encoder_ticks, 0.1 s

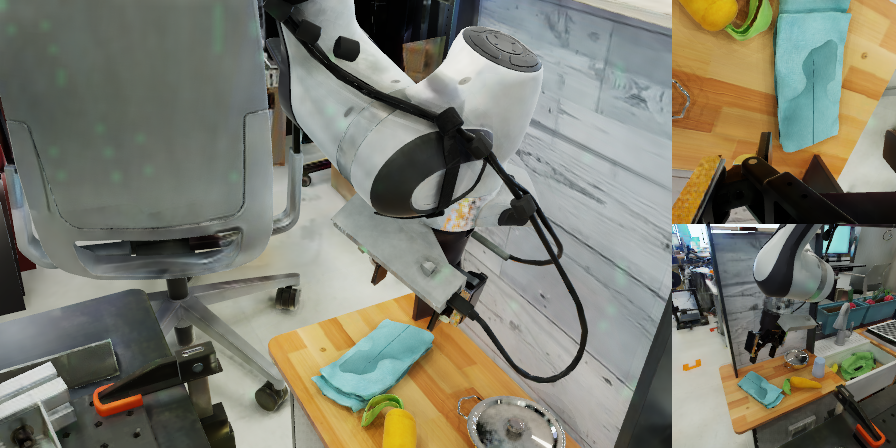R joints -7 55 24 -104 -4 157 -14, 599 224 109, -3 31 -95, -40 87 29, 78. Camera 273 -305 590, 35 78 -52, 91 -41 0
1964,2668,2319,870,2005,3833,1894,78

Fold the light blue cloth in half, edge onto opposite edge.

2086,2523,2212,732,1963,3891,2020,85
